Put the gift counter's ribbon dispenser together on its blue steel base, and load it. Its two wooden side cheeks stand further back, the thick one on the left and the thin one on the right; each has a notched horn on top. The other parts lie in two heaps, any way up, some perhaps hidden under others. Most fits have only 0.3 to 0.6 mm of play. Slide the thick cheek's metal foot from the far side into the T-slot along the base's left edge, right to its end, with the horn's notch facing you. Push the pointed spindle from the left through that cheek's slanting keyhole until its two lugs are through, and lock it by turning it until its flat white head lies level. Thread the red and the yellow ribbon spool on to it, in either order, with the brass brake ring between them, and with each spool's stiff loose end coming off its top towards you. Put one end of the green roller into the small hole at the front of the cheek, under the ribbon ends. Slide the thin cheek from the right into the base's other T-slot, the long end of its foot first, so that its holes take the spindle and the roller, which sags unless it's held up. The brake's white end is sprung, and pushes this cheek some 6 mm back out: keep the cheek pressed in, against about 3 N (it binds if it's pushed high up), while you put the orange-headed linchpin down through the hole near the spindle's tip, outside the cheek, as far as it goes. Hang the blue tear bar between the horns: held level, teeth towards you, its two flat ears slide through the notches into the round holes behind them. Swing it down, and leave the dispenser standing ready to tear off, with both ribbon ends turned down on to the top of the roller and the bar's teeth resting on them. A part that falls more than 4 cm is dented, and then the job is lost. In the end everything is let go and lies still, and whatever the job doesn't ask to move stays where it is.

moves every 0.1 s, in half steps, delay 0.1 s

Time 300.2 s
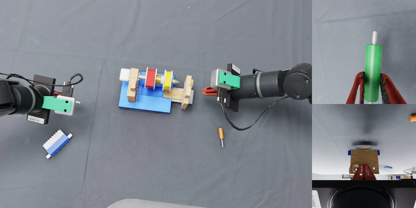C576 R532714310421561510487500401000 L441713307524594524478529407017

R488522498501504506500 L535506491510512503490
R484520498 L537506491510510501490
R478518499 L537506487508510501490
R474518500 L537504489510510501490
R472518502 L539504489510510499490
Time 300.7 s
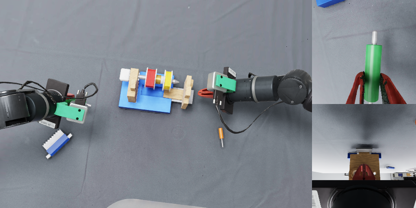C576 R530717310420558512485501401000 L448713306524592531470538412017

R474520500 L539506489508510499490
R478516501 L531506490508510499490
R486510498 L533506490508508499490
R492506499 L533506490508506499490
R494504499 L539506489508508497490
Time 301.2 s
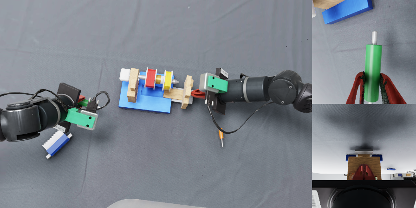C576 R526720311420558512485501401000 L454713305527589537465545418017

R494504499 L541504488510508497490
R494504499 L539504489510506497490
R496504499 L539506487510506497490
R496504499 L531506488506506497490
L533506488505506495490
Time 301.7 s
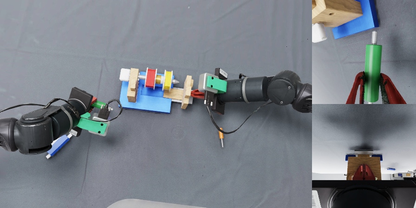C576 R525720310420558512486501401000 L462713304530585544463553424017

L533504490507504495490
L539504487507504495490
L539506487507504495490
L541504486507504493490
L539506487507504493490
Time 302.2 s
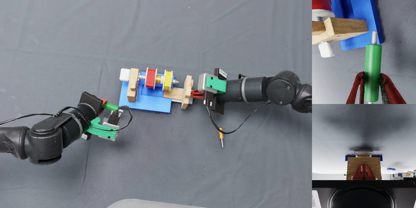C576 R525721310420558512486501401000 L469713303534580550463560429017

L537506487507504495490
L537506487507502493490
L540504484507500491490
L538504485507500491490
L540504484507502491490
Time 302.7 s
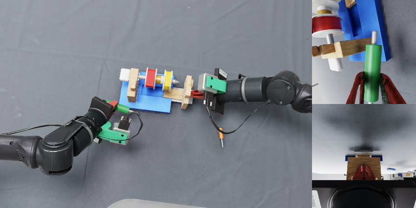C576 R525721310420558512486501401000 L476713302538574556467567434017

L539506487507502493490
L541506486507500493490
L537506487505500491490
L537506487505500491490
L535506489505498491490
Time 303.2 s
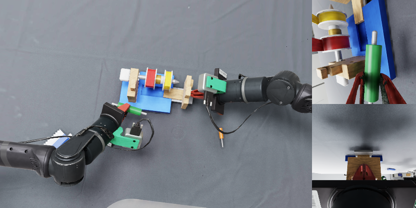C576 R525721310420558512486501401000 L483713300542567561472574439017

L539506487505498489490
L537508489507498491490
L535508491507496491490
L537510489505496491490
L537508489507496489490
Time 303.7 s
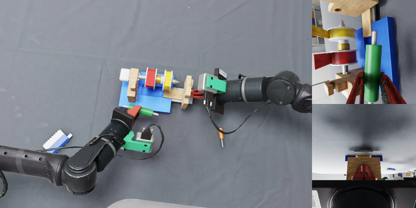C576 R525721310420558512486501401000 L491712299545559567480580443017

L537506489510492487490
L535508487510490487490
L534510485507492489490
L526508497503496494490
L517506508501498496490
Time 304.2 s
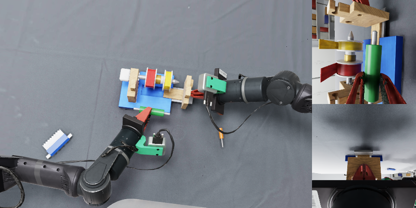C576 R525721310420558512486501401000 L498712298546549574491585449017

L510502517504498497490
L511500519
L513496518504498497490
L510496515
L508498513
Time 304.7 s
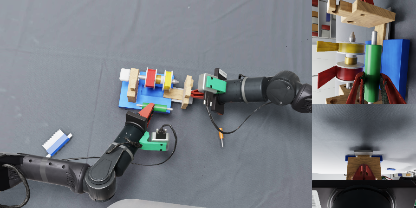C576 R525721310420558512486501401000 L499713301545548576494586450017

L506500513
L508500513
L508500511
L508500511
L507500509
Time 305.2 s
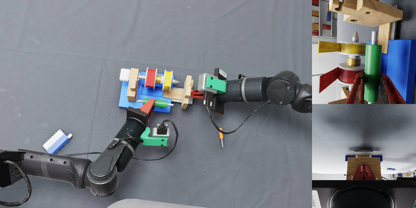C576 R525721310420558512486501401000 L499713304544547576494586450017

L507500509
L507500507
L505500507
L507502507
L505502507
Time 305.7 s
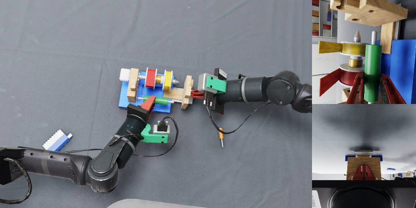C576 R525721310420558512486501401000 L500713306544547576494587450017

L507500505
L507500505
L507500507
L505502507
L505500507
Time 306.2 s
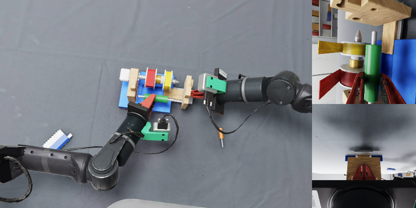C576 R525721310420558512486501401000 L500713307544547576494586450017

L507500505
L507500505
L507502505
L507502505
L504500503
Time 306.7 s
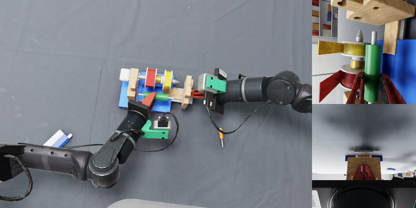C576 R525721310420558512486501401000 L500713308544547576494587450017

L506500501
L506500499
L506502499
L506500499
hold
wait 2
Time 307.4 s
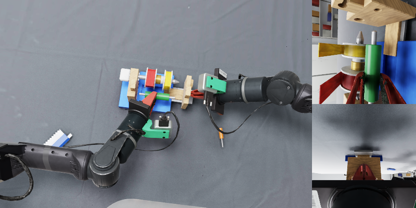C576 R525721310420558512486501401000 L501713308545547576494587450017

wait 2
L496502501
L492500501
L490500501
L488500502
L488500502
L486500502
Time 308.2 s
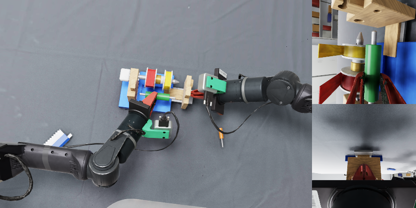C576 R525721310420558512486501401000 L500713308545547576495586450017

L488500502
L490500501
L494498501
L494498501
L492498501
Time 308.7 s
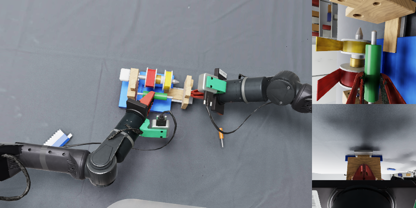C576 R525721310420558512486501401000 L499713309545547576494586450017

L490498501
L492498501
L494498499
L492498499
L490498501
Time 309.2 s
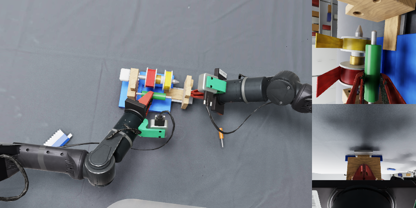C576 R525721310420558512486501401000 L498713309545547576494586450017

L490498501
L490500501
L488500502
L488500502
L488500502
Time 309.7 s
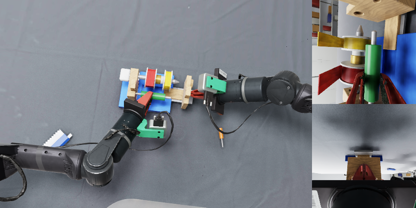C576 R525721310420558512486501401000 L498713308546547576495586450017

L488500504
L490500503
L492500503
L492500503
L492500503
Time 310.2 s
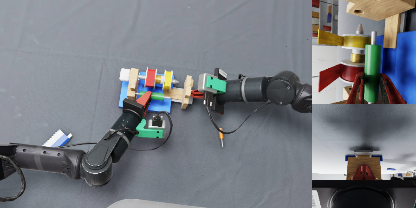C576 R525721310420558512486501401000 L497713309546547576495587450017

L494500501
L496500501
hold
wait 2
R492498503 L496500501
R484496504 L492502501
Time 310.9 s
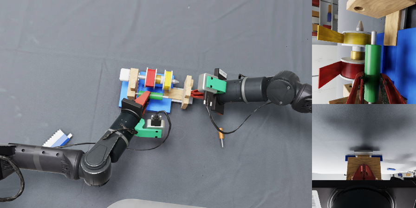C576 R525721310420558512485501401000 L496713309545547576494587450017

R482496504 L490500499
R482496504 L494500499
R482496504
R480496505
R482496504
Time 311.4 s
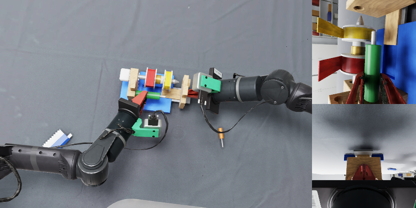C576 R522721311420559512485500401000 L495713309545547576494587450017

R484496504
R486496504
R488496504
R488496504
R490496503
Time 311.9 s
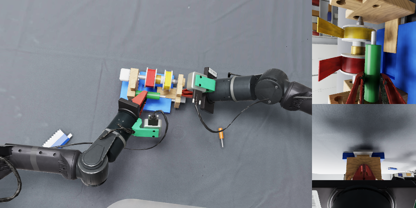C576 R519721311420558512485500401000 L495713309545547576494587450017

R490496503
R490496503
R490496503
R490496503
R490496503
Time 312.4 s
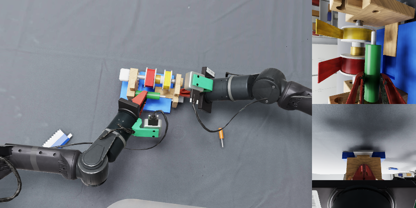C576 R517721312420559512485500401000 L495713309545547576494587450017

R490496503
R490494503
R490494501
R488494502
R488494504
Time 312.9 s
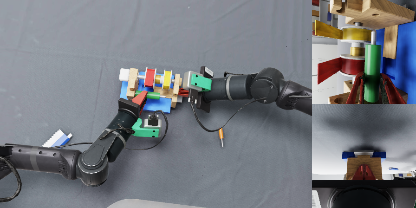C576 R516721312420559512485500401000 L495713309545547576494587450017

R488494504
R488494502
R488494502
R490494501
R492494501
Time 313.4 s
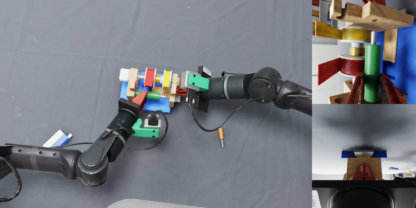C576 R515721312420559512485500401000 L495713309545547576494587450017

R494496501
R494496503
R494496501
R496496501
hold
hold
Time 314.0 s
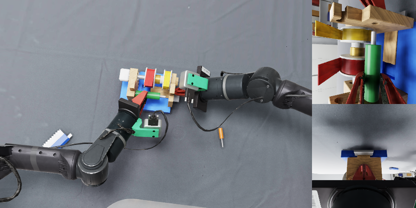C576 R514721312420559512485500401000 L495713309545547576494587450017

L498500500500502500490
L496500501
L494502501
L496502501
R498498502
R494498501
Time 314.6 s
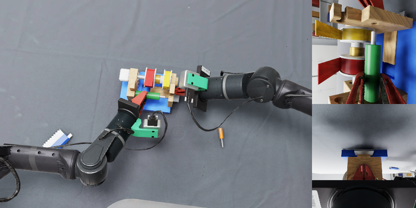C576 R514721312420558512485500401000 L494713309546547576494587450017

R490498501
R490500499
R488500500
R490500499
R490500499
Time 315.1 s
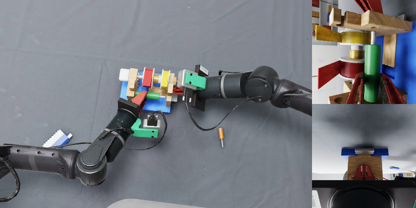C576 R513720313420558512485501401000 L494713309546547576494587450017

R492500499
R492500497
R492500497
R492500499
R492500499
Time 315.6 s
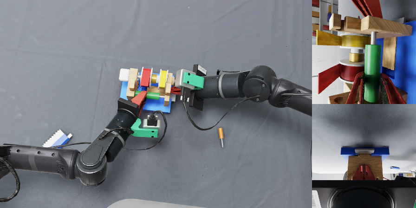C576 R512720313420558512485501401000 L494713309545547576494587450017

R490500497
R488500498
R488500498
R490500497
R492500497
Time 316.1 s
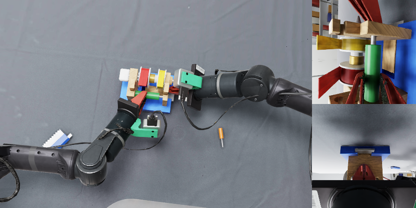C576 R511720313420558512485501401000 L494713309545547576494587450017

R494500497
R496500497
R496500497
R498502498
R498502498
R497500496
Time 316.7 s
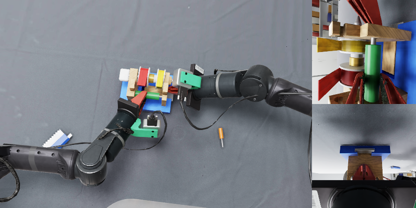C576 R510720313420558512485501401000 L494713309545547576494587450017

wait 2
R510498497500498502522 L500500500500500502514
R521496493500498502522 L500500500500500502513
R533494493498500500516 L500500500500500500510
R540496497
R546498498
R540498501
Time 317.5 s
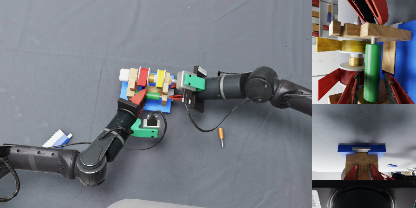C576 R513719311418557511487500401022 L494713309545547576494587450029

R540500497485508492500
R539502491470510486500
R533500493476508487500 L495494491
R528498500485508490500 L489490481
R526502499487506492500 L485486476
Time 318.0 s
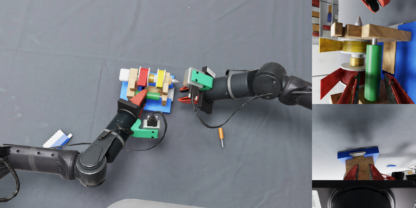C576 R518718309423563505482485403022 L494712308546546576494587450029

R524502497489506491500 L479490477
R524502497487506492500 L479490477
R522502499491504493500 L483494482
R522502499489506491500 L488488487496498497500
R521502493482510488500 L493480491491496491500
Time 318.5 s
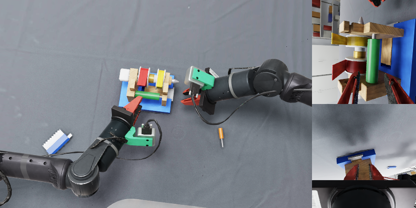C576 R520718307426567501477476406022 L491709303546547576495586450029

R523500491482510486500 L493472493488494487500
R520498495489506491500 L494474501495496491500
R520500495489506491500 L497474508493496491500
R523502493482510488500 L499474510486494488500
R523500493482510486500 L504464514486492484500
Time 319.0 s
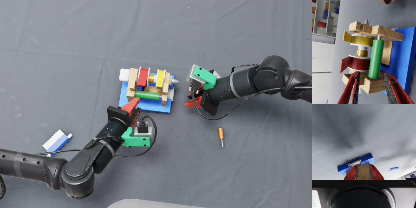C576 R523719305432573496468465412022 L491705301548550572504581441029

R518500496488506489500 L502472514492494489500
R518500496490506489500 L502472514493496491500
R521502493486510488500 L502472512488494487500
R523500493484510486500 L504464516488492485500
R520500495488508489500 L504470514490494489500
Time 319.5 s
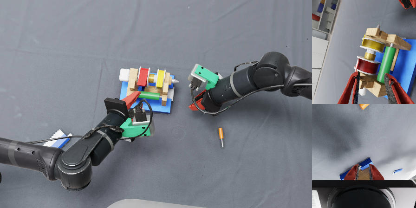C576 R526719302438578491458457420022 L492699304549553569517572433029

R518500496490508489500 L506470511491494491500
R522502495488510487500 L508468511488492489500
R521500493486510488500 L512464511488492487500
R522500495488508487500 L512464511490492489500
R523500493486510484500 L514466512488492487500
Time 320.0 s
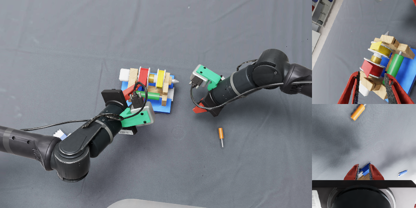C576 R529719300445582486448453429022 L492693306549556567529562427029

R523500491483514482500 L514466516484490486500
R523500493486514484500 L511468519484490488500
R527500490485516480500 L513474520482486488500
R531500488480518474500 L513482522478482489500
R528498486480518472500 L515488520476480489500
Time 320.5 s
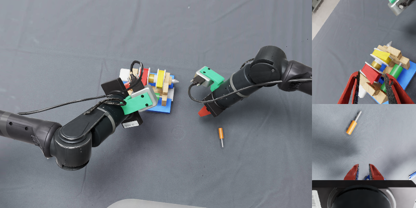C576 R533719297456587479432452444022 L494688308548562562543544421029

R528500486482520472500 L513492520475478491500
R531500488484522472500 L513498518475478493500
R533500488484522472500 L513500518477476493500
R531500488484520472500 L512504517477476493500
R529500488486522470500 L512508517475476493500
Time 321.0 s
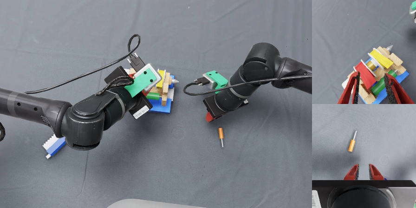C576 R538719292473592471414463466022 L496689311541573554562521425029

R529502488488522469500 L510510517475474495500
R528500486488522469500 L512512517475472495500
R528502484490522469500 L514512514475472495500
R528502484492522469500 L512512515477472497500
R521502489493512481500 L512512515477472497500
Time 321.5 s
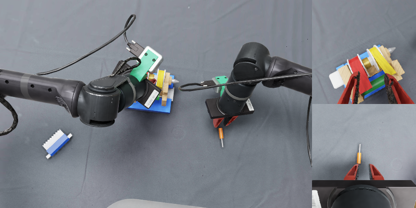C576 R544719288491593464402486488022 L498693314533583545580501440029

R512502496497502494500 L512514513477472497500
R508502499 L512512513480470499500
R510502501 L512512513480470499500
R510504501 L512516502484478498500
R510504499 L507522495490486499500
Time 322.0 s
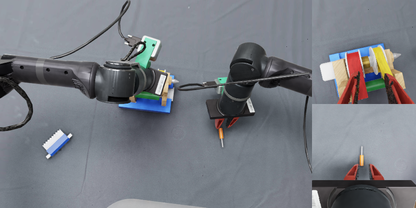C576 R544719287494593463401490491022 L499697317524591535593490464029

R508502499 L505522491492490499500
R506500499 L498524484506496499500
R506500501 L493522481518502500500
R504500501 L494520473514504498500
L491522475520502497500
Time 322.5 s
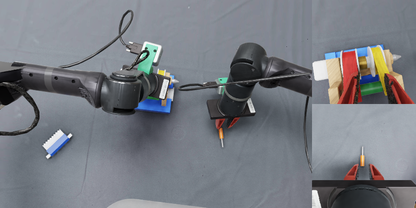C576 R545719287494593463401491491022 L500701315524588541594490467029

L491520477532504498500
L494528469532510498500
L494532469528512498500
L492532473528514498500
L493534475526516499500
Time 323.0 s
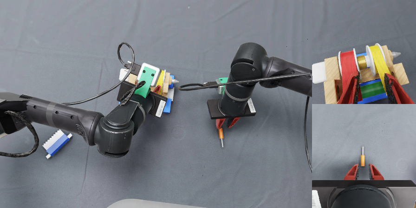C576 R545719287494593463401491491022 L500703312530572563591499458029

L493534477524508499500
L493532481520500499500
L499528480514500500500
L500526484512494498500
L498522488512488498500
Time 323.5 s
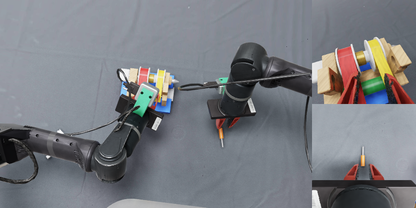C576 R545719287495593463401491491022 L499707309533557575589508455029

L500524488510488499500
L507518489504494499500
L505514493
L502508498
L500508498
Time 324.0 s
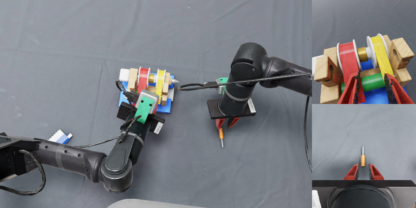C576 R545719287495593463401491491022 L499709308529551581592510461029

L500508498
L500508498
L499504496
L499500494
L499496494
L499494494
L497492494
L497490496
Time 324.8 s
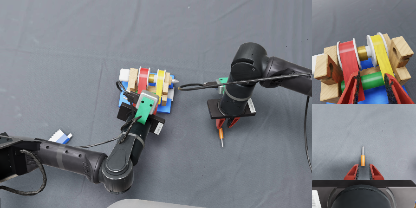C576 R545719287495593463401491491022 L498709307528552581592510462029

L500488500
L500486500
L500484500
L500484500
L502484502
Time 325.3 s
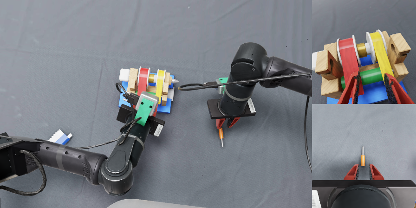C576 R545719287495593463401491491022 L498709306528553580592510462029

L502484502
L500482502
L500482502
L500482502
L500484502
